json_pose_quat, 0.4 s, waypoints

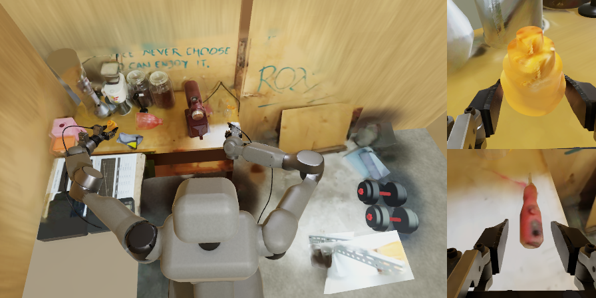R 664 -126 16, 70 -9 -70, -14 -99 0, 45. L 717 582 8, 86 -27 -44, -31 -95 -3, 54. Camera -155 -30 1235, 50 -2 -87, -3 -100 1
{"right": {"position": [0.664, -0.126, 0.016], "rotation": [0.024, 0.921, -0.064, 0.384], "gripper": 0.045}, "left": {"position": [0.717, 0.582, 0.008], "rotation": [0.074, 0.837, -0.142, 0.524], "gripper": 0.054}}

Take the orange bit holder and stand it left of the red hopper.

{"right": {"position": [0.663, -0.127, 0.014], "rotation": [0.025, 0.921, -0.064, 0.384], "gripper": 0.039}, "left": {"position": [0.715, 0.581, 0.002], "rotation": [0.073, 0.841, -0.142, 0.517], "gripper": 0.019}}
